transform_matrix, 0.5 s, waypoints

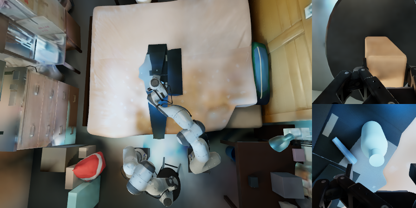R 677 117 204, 17 11 -98, -54 84 0, 87. L -288 -1 35, 1 0 -100, 15 -99 0, 50. Camera 264 -26 1721, 16 8 -98, 0 -100 -8
right matrix: -0.827 -0.536 0.169 0.677 -0.525 0.844 0.106 0.117 -0.200 -0.001 -0.980 0.204; gripper: 0.087
left matrix: 0.989 0.148 0.006 -0.288 0.148 -0.989 0.001 -0.001 0.006 0.000 -1.000 0.035; gripper: 0.050

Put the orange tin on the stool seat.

right matrix: -0.827 -0.535 0.170 0.678 -0.525 0.845 0.107 0.117 -0.201 -0.001 -0.980 0.204
left matrix: 0.989 0.148 0.003 -0.289 0.148 -0.989 0.001 0.000 0.003 -0.001 -1.000 0.024; gripper: 0.009
